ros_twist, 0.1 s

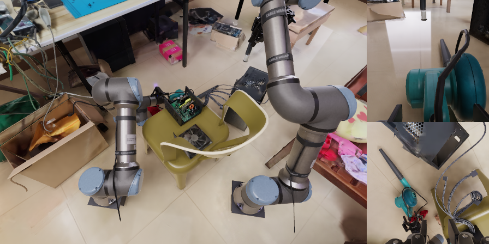R 636 -333 656, -6 29 -96, -98 -19 0, 30. L 701 89 124, 56 -69 -46, -78 -63 0, 87. Camera -187 -35 1225, 52 2 -85, 5 -100 1

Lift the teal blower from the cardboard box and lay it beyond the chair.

right_twist: {linear: {x: 0.000, y: 0.000, z: 0.000}, angular: {x: 0.00, y: 0.00, z: 0.00}}
right_gripper: {position: 0.030}
left_twist: {linear: {x: -0.026, y: 0.064, z: -0.004}, angular: {x: 0.62, y: 0.34, z: -0.08}}
left_gripper: {position: 0.087}
